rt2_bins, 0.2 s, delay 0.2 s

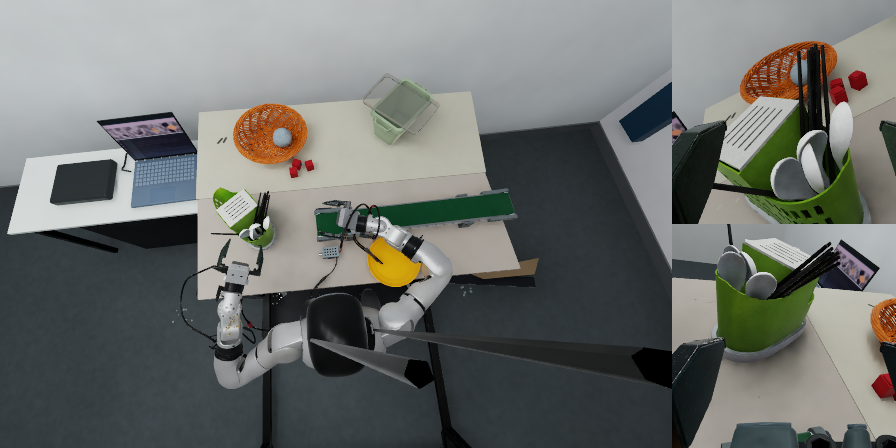R 320 14 218, 34 92 -19, 93 -29 22, 81. L 254 240 242, 97 -23 -9, -25 -89 -38, 81. Camera 53 -4 987, 30 -2 -95, -12 -99 -1

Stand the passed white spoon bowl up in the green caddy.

0 128 128 128 128 128 128 0 128 129 128 129 128 128 1
